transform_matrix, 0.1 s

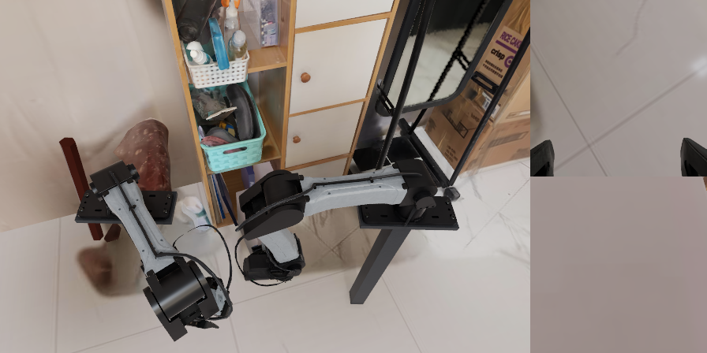R 66 6 195, 69 30 -66, 39 -92 -1, 50. L -134 119 217, -7 -59 -81, -96 25 -9, 79. Camera -440 -9 1206, 61 1 -80, 2 -100 0
right matrix: 0.610 0.390 0.690 0.066 0.250 -0.921 0.300 0.006 0.752 -0.011 -0.659 0.195; gripper: 0.050
left matrix: -0.256 -0.964 -0.072 -0.134 -0.771 0.249 -0.586 0.119 0.583 -0.094 -0.807 0.217; gripper: 0.079

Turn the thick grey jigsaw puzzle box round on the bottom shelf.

right matrix: 0.478 0.476 0.738 0.051 0.270 -0.879 0.392 0.002 0.836 0.012 -0.549 0.225; gripper: 0.008
left matrix: -0.258 -0.964 -0.072 -0.134 -0.771 0.250 -0.586 0.119 0.583 -0.095 -0.807 0.217; gripper: 0.080
